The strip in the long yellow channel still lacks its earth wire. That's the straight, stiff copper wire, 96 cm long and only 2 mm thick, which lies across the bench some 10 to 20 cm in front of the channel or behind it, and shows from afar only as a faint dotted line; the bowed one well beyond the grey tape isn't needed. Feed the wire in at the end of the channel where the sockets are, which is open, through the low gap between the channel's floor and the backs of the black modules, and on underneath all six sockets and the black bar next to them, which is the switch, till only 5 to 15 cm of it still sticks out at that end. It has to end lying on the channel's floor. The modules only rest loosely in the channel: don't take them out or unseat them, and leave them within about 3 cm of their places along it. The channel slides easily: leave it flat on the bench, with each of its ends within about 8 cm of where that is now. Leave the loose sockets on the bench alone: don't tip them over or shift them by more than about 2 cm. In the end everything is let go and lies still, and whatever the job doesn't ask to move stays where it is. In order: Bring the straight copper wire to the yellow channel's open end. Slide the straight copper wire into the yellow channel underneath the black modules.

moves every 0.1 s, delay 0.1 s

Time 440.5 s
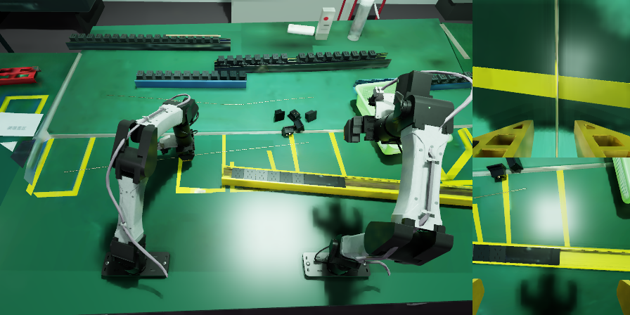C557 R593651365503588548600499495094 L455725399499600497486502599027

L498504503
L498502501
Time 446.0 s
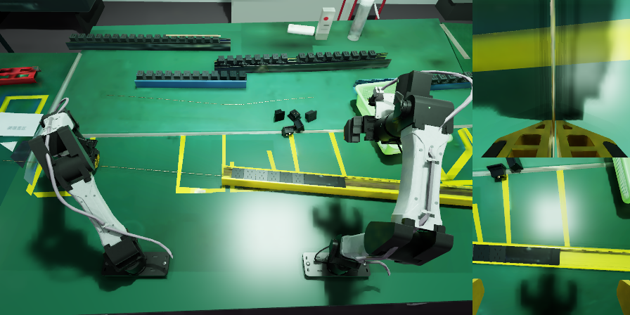C557 R593651365503588548600499495094 L369723387504600496508503600001

L496493501
L498499500
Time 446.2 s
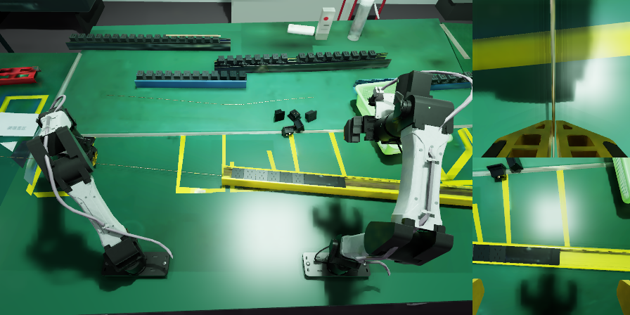C557 R593651365503588548600499495094 L368720387502600499509501600001

hold
hold
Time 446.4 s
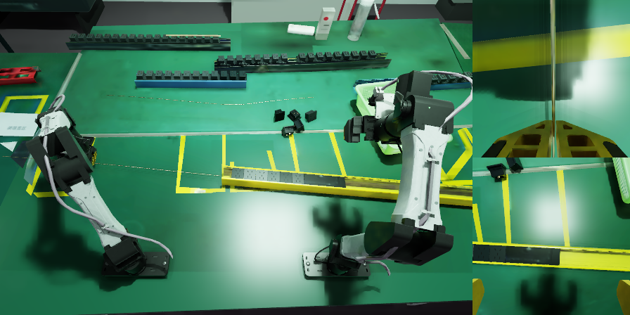C557 R593651365503588548600499495094 L367720387502600499509501600001

hold
L507502500500499500509
L513502499
L519504498
L523503498500499501500
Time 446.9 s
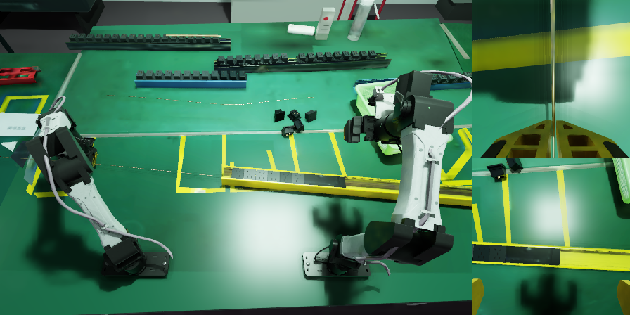C557 R593651365503588548600499495094 L368721386502600499509501600002

L522507500500499504500
L518511500500499506500
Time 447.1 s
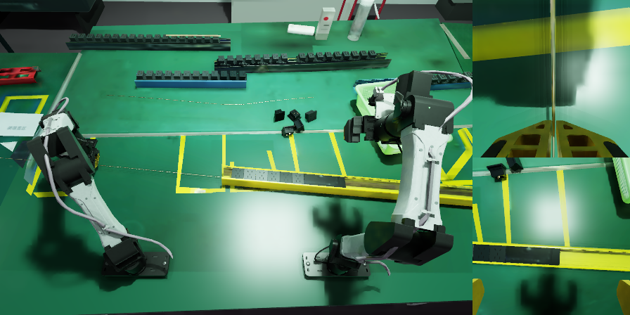C557 R593651365503588548600499495094 L371721386502600500509500600002

L516510497499498506500
L516507494497498505500
